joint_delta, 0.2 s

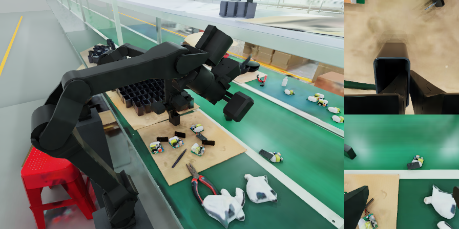R joints 0 70 74 -45 0 1, 353 -305 280, 75 0 -66, -1 -100 -1, 86. L joints -40 132 116 -73 0 42, 345 14 57, 1 0 -100, -99 -14 -1, 0. Camera -23 -642 568, 41 72 -56, 87 -50 -1

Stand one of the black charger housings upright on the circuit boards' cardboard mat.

L497508507498501497499
